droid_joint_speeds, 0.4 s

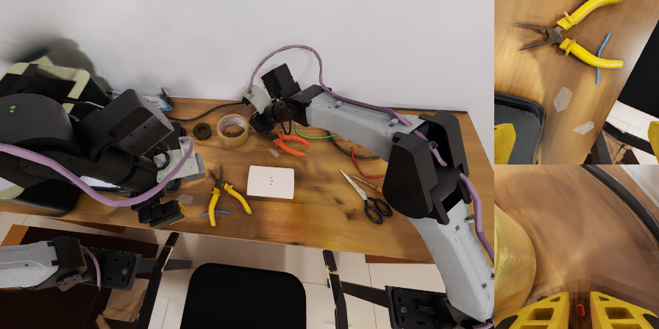R joints 41 150 125 -28 -11 -13, 465 41 13, 33 54 -78, 85 -53 -1, 14. L joints -49 79 67 -65 4 16, 174 182 152, 10 -23 -97, -91 -42 1, 94. Camera 54 -3 552, 42 9 -90, 11 -99 -5

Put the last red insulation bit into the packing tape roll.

[0.01, -0.22, -0.02, 0.01, 0.00, 0.00, 1.00, 0.00, 0.00, 0.00, 0.00, 0.00, 0.00, 0.00]
